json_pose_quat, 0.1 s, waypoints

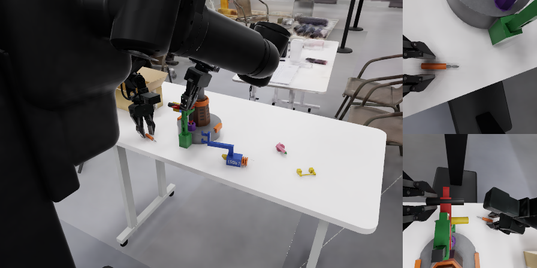R 372 -4 193, -38 22 -90, 92 8 -37, 16. L 367 194 19, -8 -25 -96, -97 25 2, 29. Camera -345 -555 631, 70 48 -52, 56 -83 -1
{"right": {"position": [0.372, -0.004, 0.193], "rotation": [0.220, -0.675, -0.702, 0.053], "gripper": 0.016}, "left": {"position": [0.367, 0.194, 0.019], "rotation": [0.110, 0.608, -0.782, 0.073], "gripper": 0.029}}

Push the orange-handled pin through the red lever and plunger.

{"right": {"rotation": [0.219, -0.676, -0.702, 0.052], "gripper": 0.000}, "left": {"position": [0.368, 0.193, 0.018], "rotation": [0.110, 0.608, -0.783, 0.074], "gripper": 0.000}}
